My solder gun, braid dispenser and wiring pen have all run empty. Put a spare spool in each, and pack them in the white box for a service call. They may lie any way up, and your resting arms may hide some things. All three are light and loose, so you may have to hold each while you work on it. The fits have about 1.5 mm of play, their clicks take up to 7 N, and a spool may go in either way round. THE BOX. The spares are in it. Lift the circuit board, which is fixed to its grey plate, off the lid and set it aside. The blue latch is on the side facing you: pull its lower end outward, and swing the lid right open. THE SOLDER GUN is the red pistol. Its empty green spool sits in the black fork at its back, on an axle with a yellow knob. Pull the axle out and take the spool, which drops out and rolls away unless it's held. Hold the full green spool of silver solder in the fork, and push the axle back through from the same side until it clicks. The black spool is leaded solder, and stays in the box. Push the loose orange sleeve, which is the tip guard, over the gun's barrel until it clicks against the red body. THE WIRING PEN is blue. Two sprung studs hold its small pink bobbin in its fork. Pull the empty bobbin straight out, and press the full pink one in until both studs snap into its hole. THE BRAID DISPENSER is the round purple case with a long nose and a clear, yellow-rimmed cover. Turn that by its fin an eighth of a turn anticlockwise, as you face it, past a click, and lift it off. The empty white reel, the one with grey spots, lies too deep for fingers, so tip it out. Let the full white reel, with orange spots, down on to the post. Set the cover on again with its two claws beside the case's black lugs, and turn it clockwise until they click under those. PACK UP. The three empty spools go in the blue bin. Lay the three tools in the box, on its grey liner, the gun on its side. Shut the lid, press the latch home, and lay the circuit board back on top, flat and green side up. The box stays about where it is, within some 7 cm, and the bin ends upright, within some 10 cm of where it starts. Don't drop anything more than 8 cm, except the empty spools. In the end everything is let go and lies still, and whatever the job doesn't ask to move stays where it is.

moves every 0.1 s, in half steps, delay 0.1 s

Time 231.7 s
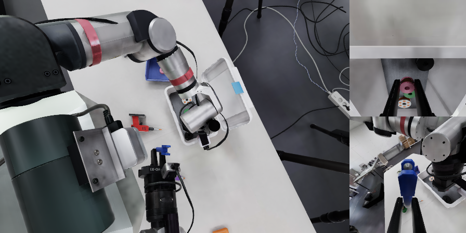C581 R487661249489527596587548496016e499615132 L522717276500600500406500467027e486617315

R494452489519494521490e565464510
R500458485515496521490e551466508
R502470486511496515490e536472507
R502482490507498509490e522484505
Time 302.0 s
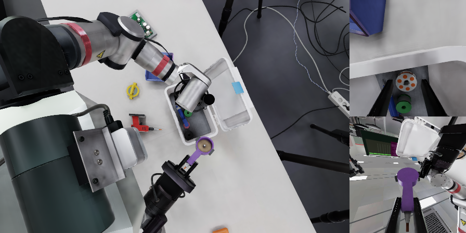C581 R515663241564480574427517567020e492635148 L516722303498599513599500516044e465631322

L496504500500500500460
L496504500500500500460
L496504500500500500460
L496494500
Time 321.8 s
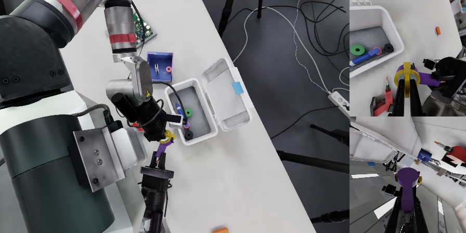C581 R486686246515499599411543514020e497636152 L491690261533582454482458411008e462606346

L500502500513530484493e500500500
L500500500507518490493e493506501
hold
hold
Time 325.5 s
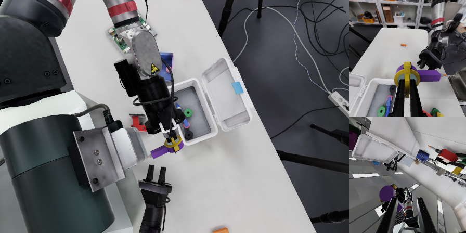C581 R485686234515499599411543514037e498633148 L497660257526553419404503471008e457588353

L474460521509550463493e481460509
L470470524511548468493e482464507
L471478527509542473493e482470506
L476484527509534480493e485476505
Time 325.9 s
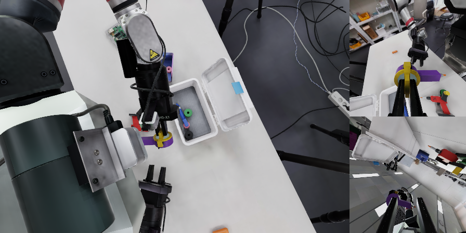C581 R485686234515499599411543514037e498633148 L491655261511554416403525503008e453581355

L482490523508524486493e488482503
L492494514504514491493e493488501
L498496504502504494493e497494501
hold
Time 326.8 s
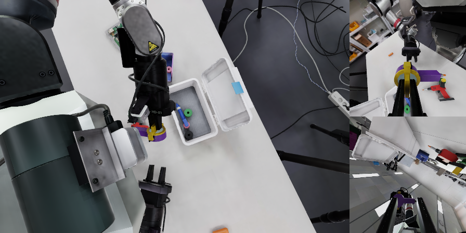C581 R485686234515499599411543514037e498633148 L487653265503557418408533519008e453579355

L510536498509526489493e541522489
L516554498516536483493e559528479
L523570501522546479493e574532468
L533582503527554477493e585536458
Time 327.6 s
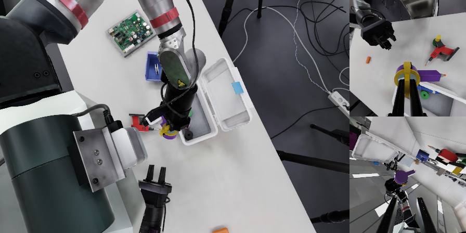C581 R485686234515499599411543514037e498633148 L502684269480587455457534584008e481590338

L594562509544550469493e573522409
L598544505541546470493e562516411
L593530500538538473493e548514416
L582516496532530475493e535510428
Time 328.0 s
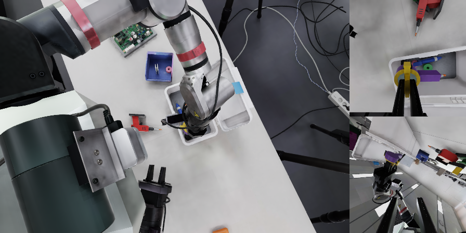C581 R485686234515499599411543514037e498633148 L522694271491599489493510599008e494595321

L561506495524520480493e523506447
L536502496514512488493e513502469
L513500499506504496493e505500487
hold
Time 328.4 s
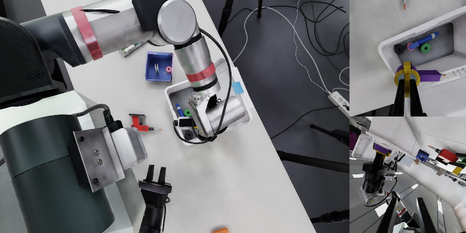C581 R485686234515499599411543514037e498633148 L530695270500600501504499600008e498596312

hold
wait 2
L501510498
L501520498
L498526499
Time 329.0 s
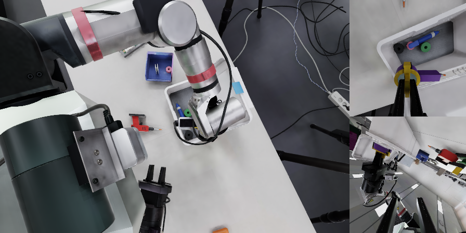C581 R485686234515499599411543514037e498633148 L531697270501600502504498600008e498597312

L497526501
L498526499e490534498
L498526499e488536497
L497526497
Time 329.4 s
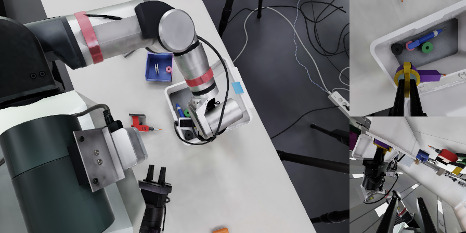C581 R485686234515499599411543514037e498633148 L531702271500600502504498600008e497601310

L499526497
L499526497
L496526498
L496526500
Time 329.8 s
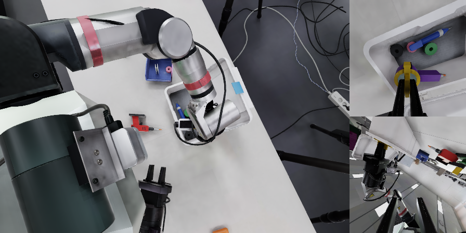C581 R485686234515499599411543514037e498633148 L531707270500600502504498600008e496606309

L498526499
L498526499
L496526498e489530491
L496528500e487532490
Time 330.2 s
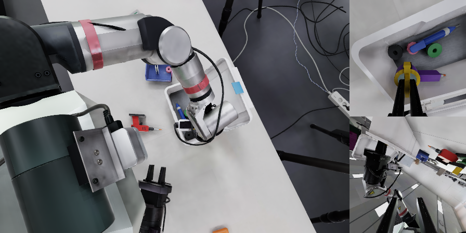C581 R485686234515499599411543514037e498633148 L531712271501600502504498600008e495609306

L496526498
L499522497
L499518497
L497510497499500502516
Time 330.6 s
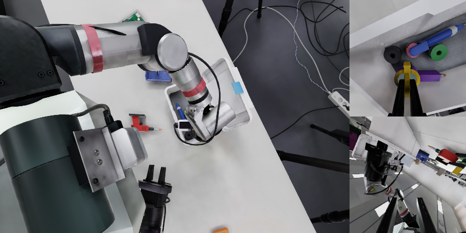C581 R485686234515499599411543514037e498633148 L531716271500600502504498600008e493613305

L499504497499500502516
L498502499500498500512
hold
hold
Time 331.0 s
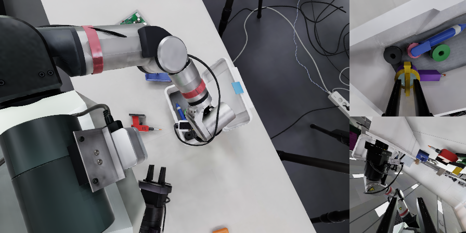C581 R485686234515499599411543514037e498633148 L531716270500600502503498600022e493614304

hold
hold
L497492501
L498482499
L503476499
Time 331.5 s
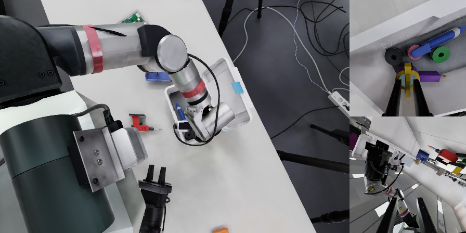C581 R485686234515499599411543514037e498633148 L530716270500600502503498600022e493613305

L504476500
L504476500
L504476500
L504474500
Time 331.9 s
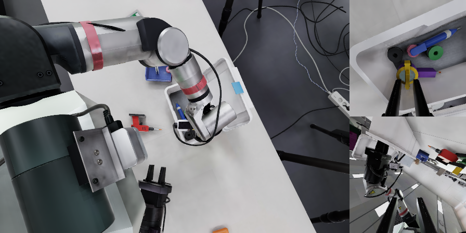C581 R485686234515499599411543514037e498633148 L530711270500600502503498600022e494610308

L504474500
L505476498
L503476497
L503484497
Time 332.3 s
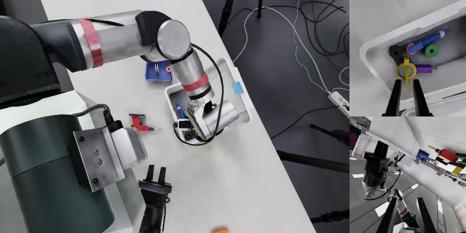C581 R485686234515499599411543514037e498633148 L530706270500600502503498600022e495607309

L503492499
hold
hold
L503498499
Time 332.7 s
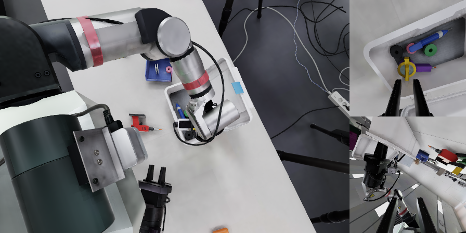C581 R485686234515499599411543514037e498633148 L530706270500600502503498600022e495606311

L503498499
hold
L479494498501500509500e501498503
L420484499501498529500e498492514
L360466502501498548500e495486526
L331444509504502558500e493482532
L344436514505506554500e495484528
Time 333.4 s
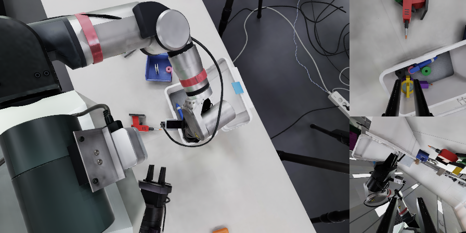C581 R485686234515499599411543514037e498633148 L504698271469595503503497600022e494604314

L397450513503506538500e497490518
L460480507502502516500e500496506
L494496504
L499500502
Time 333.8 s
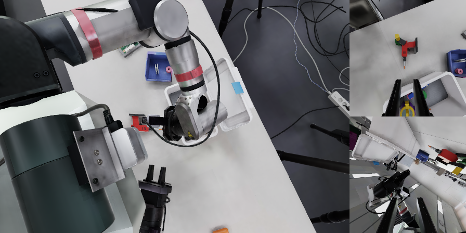C581 R485686234515499599411543514037e498633148 L492692272454588506506497600022e493603316

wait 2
L494514500501500503500e498510495
L481546499501500509500e493536482
L458580495499500519500e484566467
L439600496498500525500e474584454
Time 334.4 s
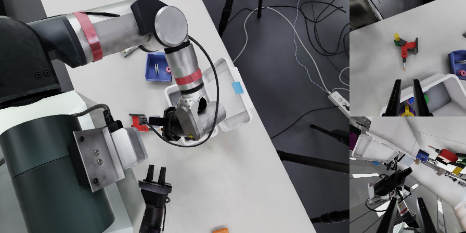C581 R485686234515499599411543514037e498633148 L488700272448585506506497600022e492609313

L427598493498500525500e467582449
L428580491498500521500e467570456
L449550492499500513500e476544470
L476522494e488520486
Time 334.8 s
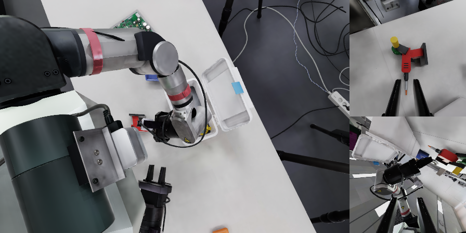C581 R485686234515499599411543514037e498633148 L476716271437577505507499600022e487621305

L494506498
hold
hold
hold
L496504500497502501517
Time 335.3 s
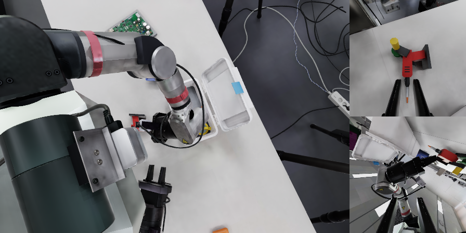C581 R485686234515499599411543514037e498633148 L475717271436577505507499600022e486623304

L493508501497500501517
L491510501500500500509
L491512501
L491512501
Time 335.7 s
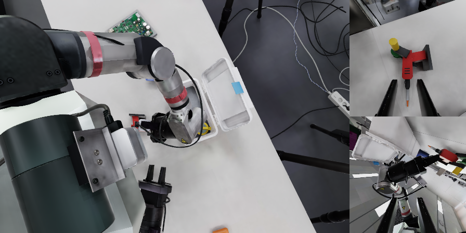C581 R485686234515499599411543514037e498633148 L474719271436577505507500600038e485624304

L490510502
L486514503
L483518504
L488512502
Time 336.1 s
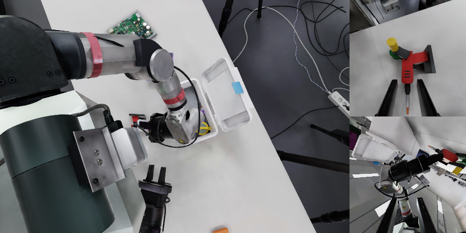C581 R485686234515499599411543514037e498633148 L472721271436577505507500600038e484626303

L489512500
L488516502
L488514503
L490510502
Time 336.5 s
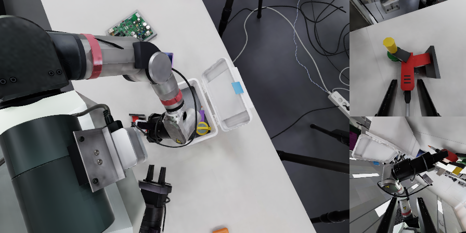C581 R485686234515499599411543514037e498633148 L470724271436577505507500600038e482627303

L491508501
L494506500500500500462
L497502501500500500462
L499502502500500500475
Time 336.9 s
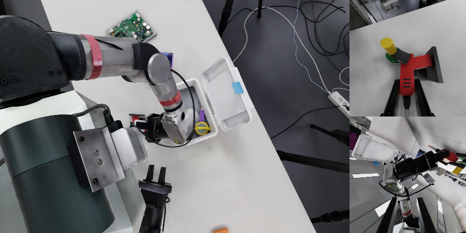C581 R485686234515499599411543514037e498633148 L469725271436577505507500600026e482628303

L499502502500500500475
L499502502500500500475
L499492502
L499482502
L502474501
L504474502
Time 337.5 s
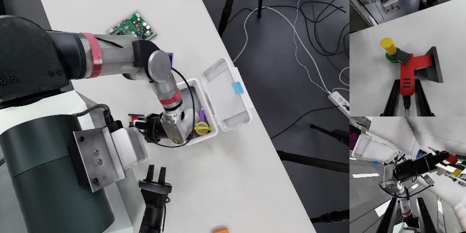C581 R485686234515499599411543514037e498633148 L468723271436577504507500600026e482627304

L504474502e502490520
L501474503
L500486500
L502496501
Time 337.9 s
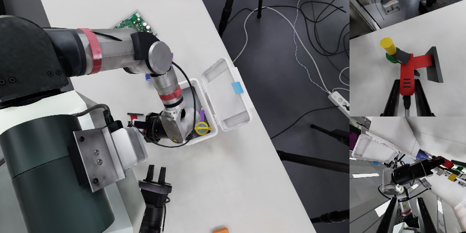C581 R485686234515499599411543514037e498633148 L468718271436577505507500600026e483625308

L504498502
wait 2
R499498502500496496500e504498500
R497488507503490484500e514498504
R496478516506482466500e525496508
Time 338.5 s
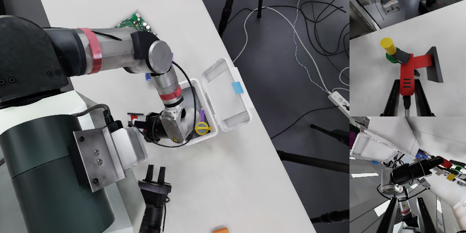C581 R484685235512497599413548512037e500632148 L468718271436577505507500600026e483625308

R491468520511474448500e536492513
R490464519515468435500e546488515
R485464515519462423500e553484518
R481468509523460414500e559480520
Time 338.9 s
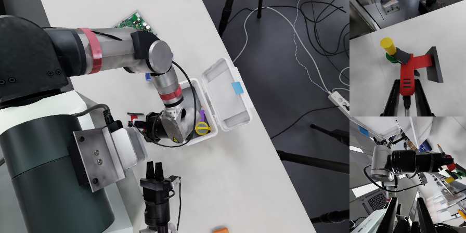C581 R481678239485487598442582502037e508630151 L468717271436577505507500600026e483624308

R481474503529458406500e562474524
R485484494535456402500e562470524
R491494485540456400500e561466526
R499506478542454401500e559460525
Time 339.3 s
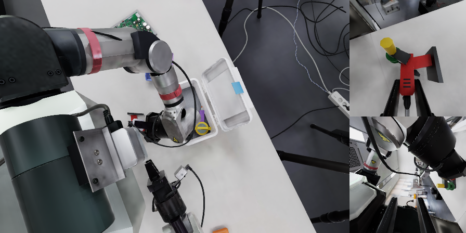C581 R477674237445489583509598519037e520624156 L468717271436577505507500600026e483624308

R509514473545454404500e554458525
R522520473546456411500e549456523
R531524472543456418500e543458521
R539526475540460426500e538458518
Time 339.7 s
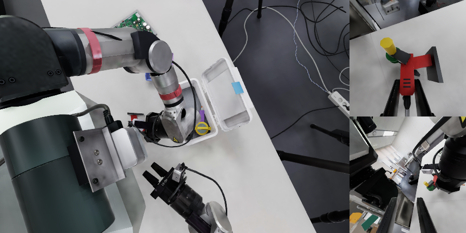C581 R479678231420512559553562559037e530616161 L468717271436577505507500600026e483624308

R542524479537464438500e530464517
R538520481529468452500e522470514
R533514488522476464500e516478509
R522508494512486477500e509484504
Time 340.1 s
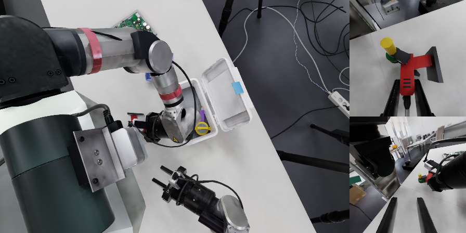C581 R487682227416531545552525581037e535610163 L468717271436577505507500600026e483624308

R509502499504496491500e504492502
hold
hold
hold
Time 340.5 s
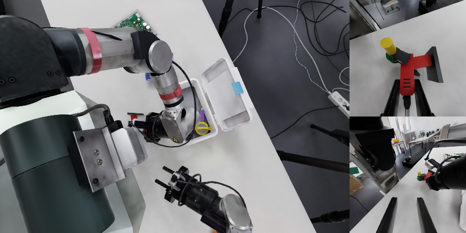C581 R488683227416533544552521583037e536609164 L468717271436577505507500600026e483625309

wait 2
L502496490499492502490e497502501
L508488460495476502490e491506505
L518474427491454505490e483512510
L531460407487438510490e476516516
L547448405484430513490e473518519
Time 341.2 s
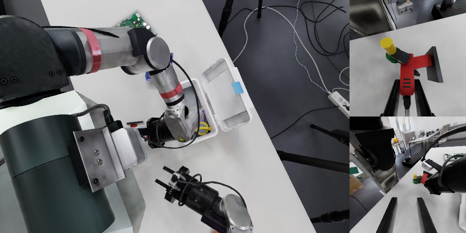C581 R488683227417533544552521583037e536609164 L473712258436574481477505597026e480626310

L560442419485428515490e470518520
L564444440487434516490e470516520
L555454462487448514490e476512516
L534470482492468509490e483508510
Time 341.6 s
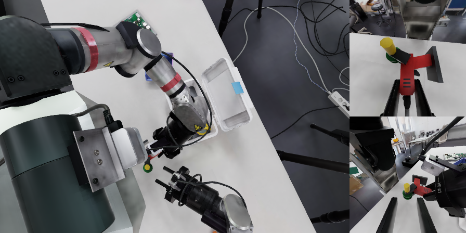C581 R488683227417533544552521583037e536609164 L486700245445564446435509576026e476629313

L514490493498488504490e492504503
hold
hold
hold
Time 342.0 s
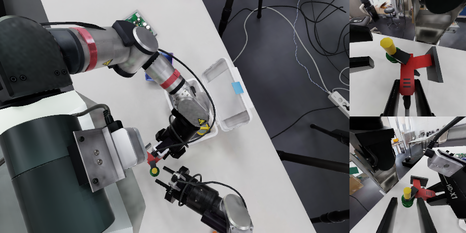C581 R488683227417533544552521583037e536609164 L488699244447563442431508572026e474630314

hold
R497502503500500500495
R491506505500500500495
R487506505
R486506503
R490504502
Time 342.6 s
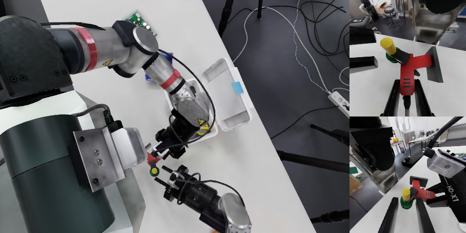C581 R486684228417534544552521583033e536610164 L488699244447563442431508572026e474630314

R490504502e491514492
R490504504e489514491
R488502503
R490502504
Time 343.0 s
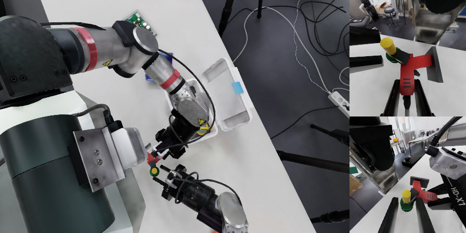C581 R485684229417534544552521583033e535611163 L488699244447563442431508572026e474630314

R490504502
R490502502
R492502503
R492504503
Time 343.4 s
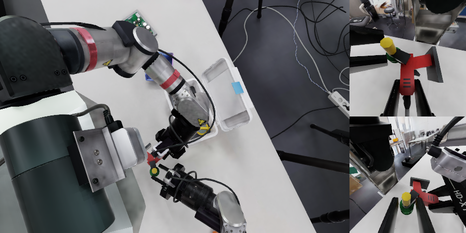C581 R484685230417534544552521583033e534612164 L488699244447563442431508572026e474630314

R490504502
R490504502
R490502502
R493502501
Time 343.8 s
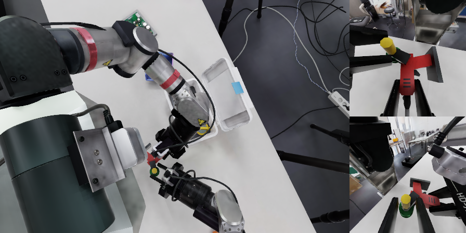C581 R483685230417534544552521583033e534613164 L488699244447563442431508572026e474630314

R493504501
R491504501
R491504501
R493502501502500501467
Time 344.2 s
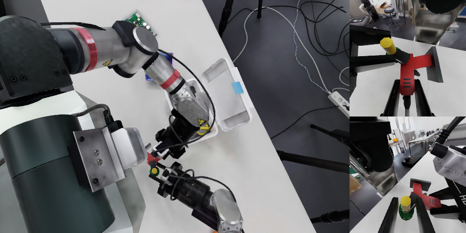C581 R482686231417534544552521583033e534613164 L488699244447563442431508572026e474630314

R496500500502500501467
R497500501500500500483
R499500502500500500483
R500500500500500500483
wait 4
R501492503
R502484505
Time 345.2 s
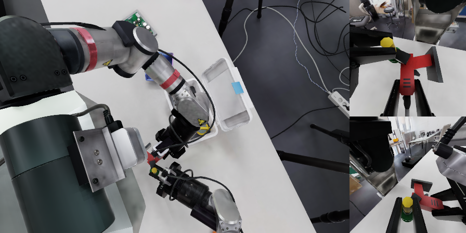C581 R481685231417533544552521583018e534613164 L487699244447563442431508572026e474630314

R503478508
R503476508
R503476508
R504478506
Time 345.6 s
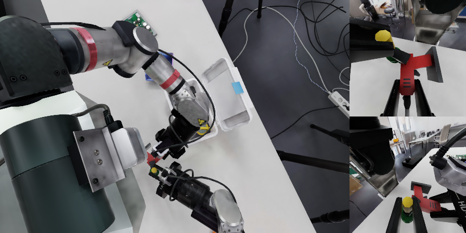C581 R481682231416533544552521583018e535611163 L487699244447562442431508572026e474630314

R504478506
R503478508
R503478508
R504478506
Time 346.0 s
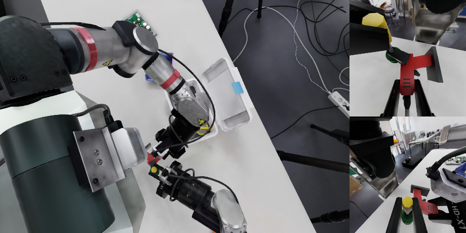C581 R481677232416533544552521583018e536608163 L487699244447563443431508572026e474630314

R504478506
R502478505
R501488503
R502496501
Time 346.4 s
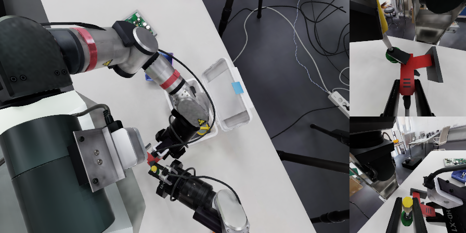C581 R482673233417533544552520583018e537605162 L488699244447563442431508572026e474630314

hold
hold
L497500503499496502490e493502506
L493502506501488503490e479508515
L487504510507478505490e460514529
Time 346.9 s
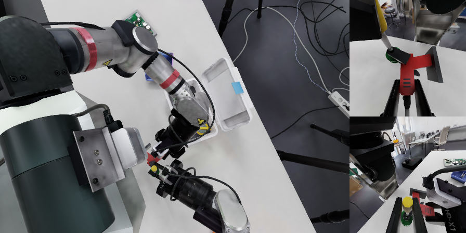C581 R482673234417533544552520583018e537605162 L487699244448562441429508570026e473630315

L482506516508470506490e441516536
L480506522509462508490e425516544
L479504530513454510490e415512547
L481498535514452508490e406506547
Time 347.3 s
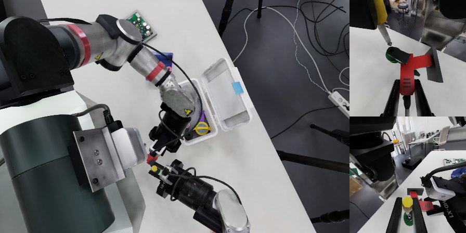C581 R482673234417533544552520583018e537605162 L484700248463565434412497547026e458633324

L480494542515452506490e403500544
L481490544513454505490e405492540
L482488542511458505490e414486533
L486486538511464505490e428484526
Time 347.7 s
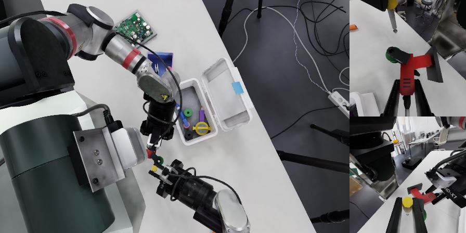C581 R482673234417533544552520583018e537605162 L481698257483570431401490514026e441632332

L488488529510474502490e447486519
L492492518504486500490e467490510
L495498507e488496503
hold
